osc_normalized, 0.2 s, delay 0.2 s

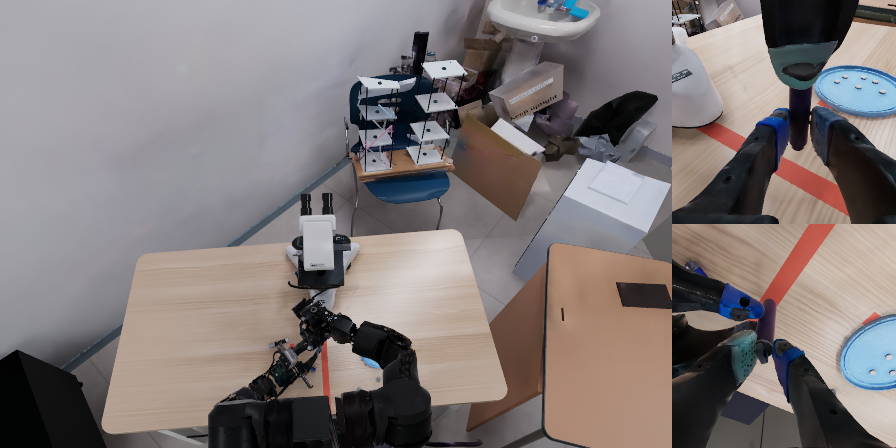R 269 6 113, 0 0 -100, 54 -84 0, 13. L 263 12 78, 54 -84 0, -84 -54 0, 13. Camera -114 -37 1285, 56 -3 -83, -9 -100 -2

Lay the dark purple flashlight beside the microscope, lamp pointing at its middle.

[0.000, 0.000, 0.000, 0.004, -0.004, 0.003, 1.00, -0.001, -0.002, 0.002, 0.005, 0.003, 0.001, 0.44]
